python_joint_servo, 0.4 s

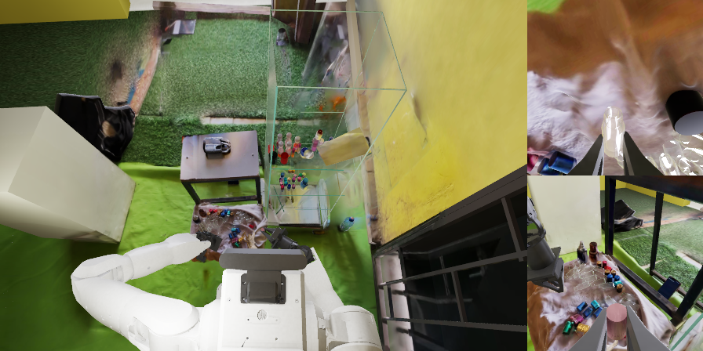R joints 25 -18 19 115 3 -7 33, 372 11 227, 53 81 -25, 84 -54 5, 14. L joints 34 61 -89 -102 -97 -31 29, 364 258 28, 20 -9 -97, 42 91 0, 15. Camera 56 -8 1524, 41 2 -91, 2 -100 -1
right.servo_j([0.430, -0.316, 0.328, 2.014, 0.048, -0.118, 0.574])
right.gripper.move(0.014)
left.servo_j([0.600, 1.067, -1.554, -1.787, -1.689, -0.539, 0.508])
left.gripper.move(0.015)

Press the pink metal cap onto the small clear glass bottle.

right.servo_j([0.459, -0.297, 0.305, 2.021, 0.010, -0.096, 0.564])
right.gripper.move(0.000)
left.servo_j([0.595, 1.061, -1.557, -1.779, -1.695, -0.534, 0.504])
left.gripper.move(0.026)
